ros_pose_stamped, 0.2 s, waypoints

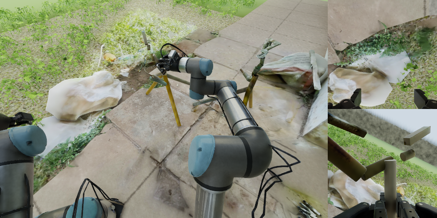R 739 191 455, 39 88 -29, 87 -25 42, 19. L 191 615 445, 36 38 -85, -74 67 -1, 88. Camera 4 -19 945, 63 15 -76, 23 -97 0
right_pose: {position: {x: 0.7390, y: 0.1909, z: 0.4553}, orientation: {x: -0.557, y: -0.577, z: -0.561, w: 0.206}}
right_gripper: {position: 0.0193}
left_pose: {position: {x: 0.1914, y: 0.6151, z: 0.4449}, orientation: {x: -0.392, y: 0.878, z: 0.105, w: 0.252}}
left_gripper: {position: 0.0876}

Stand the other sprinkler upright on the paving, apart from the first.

right_pose: {position: {x: 0.7539, y: 0.1800, z: 0.4533}, orientation: {x: -0.565, y: -0.565, z: -0.558, w: 0.224}}
right_gripper: {position: 0.0004}
left_pose: {position: {x: 0.1917, y: 0.6147, z: 0.4444}, orientation: {x: -0.392, y: 0.878, z: 0.105, w: 0.252}}
